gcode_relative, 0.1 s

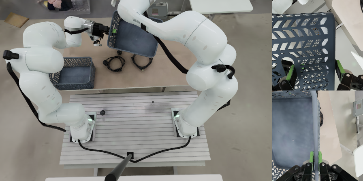R 525 -49 387, 34 -12 -93, 88 -30 36, 7. L 509 80 281, -32 -95 -1, 48 -15 -86, 82. Camera -189 -27 988, 37 0 -93, -4 -100 -2

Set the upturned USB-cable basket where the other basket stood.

T1 G91 G1 X0.0 Y0.0 Z0.0 A0.0 B0.0 C0.0 S0.3
T2 G91 G1 X-0.9 Y-2.9 Z0.1 A0.0 B0.0 C0.0 S82.3
